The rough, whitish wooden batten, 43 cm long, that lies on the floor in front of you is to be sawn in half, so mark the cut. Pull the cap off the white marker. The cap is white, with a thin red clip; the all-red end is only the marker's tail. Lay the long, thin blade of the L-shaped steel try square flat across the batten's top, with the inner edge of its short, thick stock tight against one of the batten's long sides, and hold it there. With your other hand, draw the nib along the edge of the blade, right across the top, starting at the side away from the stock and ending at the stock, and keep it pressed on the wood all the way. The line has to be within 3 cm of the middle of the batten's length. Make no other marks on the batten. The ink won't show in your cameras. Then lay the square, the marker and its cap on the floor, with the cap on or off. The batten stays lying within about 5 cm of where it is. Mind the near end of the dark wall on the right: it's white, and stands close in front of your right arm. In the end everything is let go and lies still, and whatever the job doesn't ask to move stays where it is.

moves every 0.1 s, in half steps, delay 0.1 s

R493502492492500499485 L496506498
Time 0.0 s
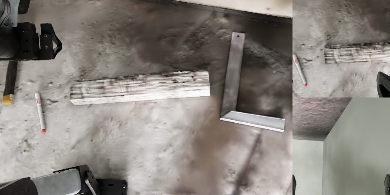C564 R654623277505555583400502505098 L421604332501587549600501496098

R485504485486500495485 L492510495502498500500
R472508476473500492478 L479526485504492500495
R462506471465500486485 L470534478506490502495
R454504467459500487478 L464542469508488501491
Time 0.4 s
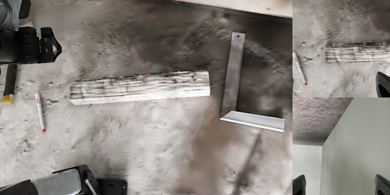C564 R651625275505561579400503504073 L419608332499588548600501500095

R451508465455500489484 L460550467510488501493
R460510469461502493492 L466546470508490499500
R456512473464500495484 L468548470508492499493
R452514477464500497485 L464550473510492499493
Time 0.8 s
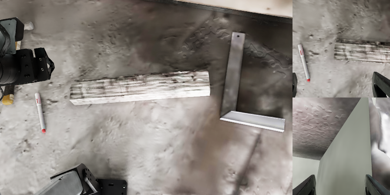C564 R644626271509575566401510502051 L411616326493586551600502510086

R447514482462498495492 L462556469508490499500
R443512484461496493500 L462556469510492499492
R441512482461496493500 L462558471510492499492
R441514482462496495500 L464558471510492499500
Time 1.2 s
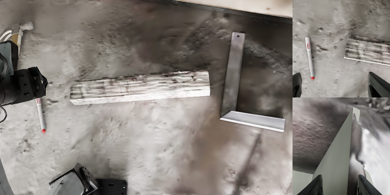C564 R635627270509585552401513497040 L403627321488584553598502520075

R441514482461494493500 L466558472510494499492
R439516482463494493500 L466558472510494499492
R441514482463494493500 L466558474510494499500
R440514480465492490500 L468558474510496499494
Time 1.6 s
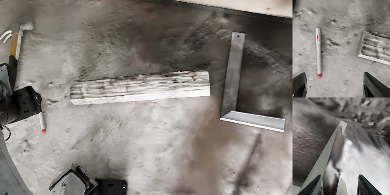C564 R625629269512592538402518488040 L395638315482582555595501530066

R440516480467490488500 L468560476510498501494
R446514480471490488500 L474554480508500501500
R449514482475486486500 L479552483508502499500
R455512483477486486500 L481548487508504499500
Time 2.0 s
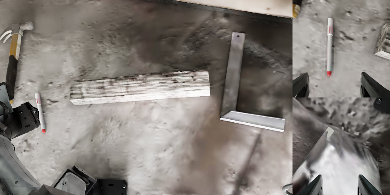C564 R615631269516595526406522476040 L388648310478580556593500536060

R459512485481486487500 L485546489506504500500
R465510488485484487500 L491540493504506500495
R469508492489482487500 L494532496504508500495
R473506494491482487500 L494524498504508500500
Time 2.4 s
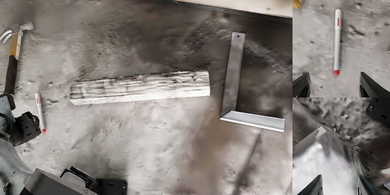C564 R608633268520595522412527462040 L384656308477579556593500538057

R481506493493488490500 L498516500504508500500
R488504495495490492500 L502510502504506500500
R490502499498490494500 L502506504506506502500
R490500505500486494500 L502506504506504500500
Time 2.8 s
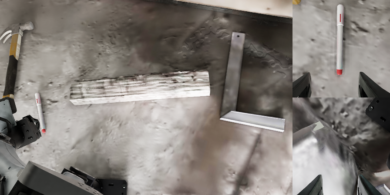C564 R605633269522595523417531453040 L383659307478579557593500537056

R490498507500486494500 L502506502504504500500
R490498507501484492500 L502506504
R494498502502490494500 L502504504
R500498500500496494500 L502502504
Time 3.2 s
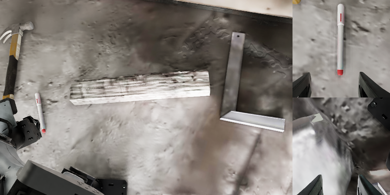C564 R602633270522594526422533446040 L383660307478579557593500537056

hold
hold
R506500496
R506500496
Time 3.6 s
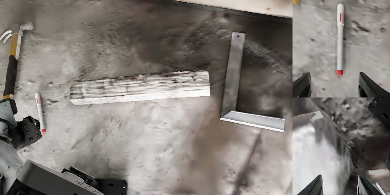C564 R602633271521594527424533444040 L383660307478579557593500536056

R504500496
R502498496
hold
hold
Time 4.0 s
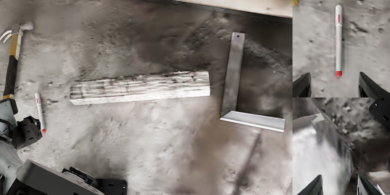C564 R602633270523594526424534445040 L383660307479578559594499535056

hold
hold
L498508502
L498514506
L501534516500500498491
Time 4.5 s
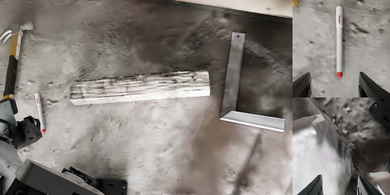C564 R603633270523594526424534445040 L383660308478578559594500535056

L502550524500500498491
L504560528498498494492
L504556524495496492500
L501544518494494494500
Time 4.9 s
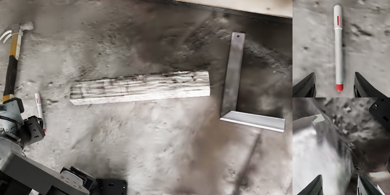C564 R603633270523594526424534445040 L382668312479576561594500533044

L497534516494494496500
L495528514496494498500
L495524512496494498500
L498520506496494496500
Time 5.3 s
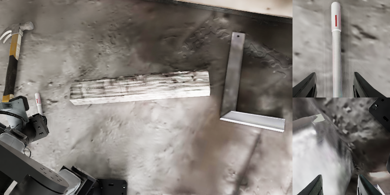C564 R603633270523594526424534445040 L381673315479577561594500533043

L496516506496494498500
L495514508496496498500
L497514510496496498500
L497510508496496498500
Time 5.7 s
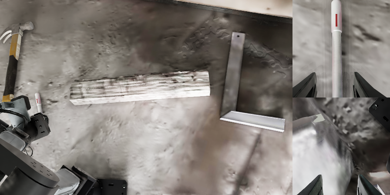C564 R603633270523594526424534445040 L381675317480577560594499534043

L495506508
L493506509
L492502507
L494500504
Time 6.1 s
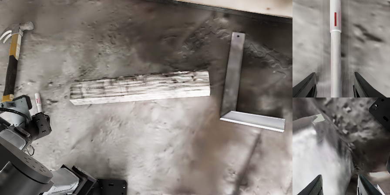C564 R603633270523594526424534445040 L381677318480578560594498534043

L494498504
L494498504
L494498504
L494498504
L494498502
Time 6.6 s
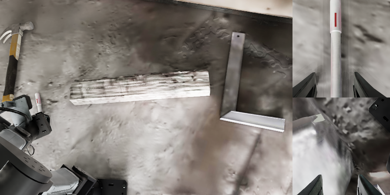C564 R603633270523594526424534445040 L381677318480578560594498534043

L494498502
L494498502
L496498500
hold
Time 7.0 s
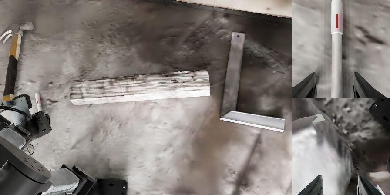C564 R603633270523594526424534445040 L380677318479578559594499535043

hold
hold
L498498500500500502460
L498498500500500502460
L502498502500500500482
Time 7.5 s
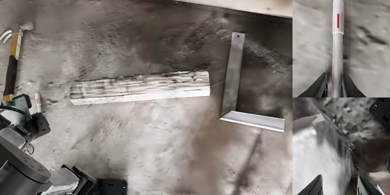C564 R603633270523594526424534445040 L380677318478578558593499536015

L502498502500502500490
L502498502500502500490
L500498502502502500490
R471502512505486508500 L502490502
